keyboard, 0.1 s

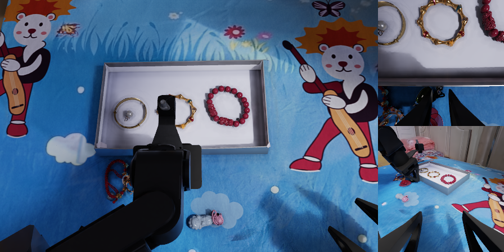R 192 584 126, -66 18 73, 74 0 67, 55. L -64 656 242, 0 91 42, 100 1 -1, 22. Camera 681, -5 90 43, 100 5 0

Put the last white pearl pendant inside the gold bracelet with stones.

L> f3 w1 x1
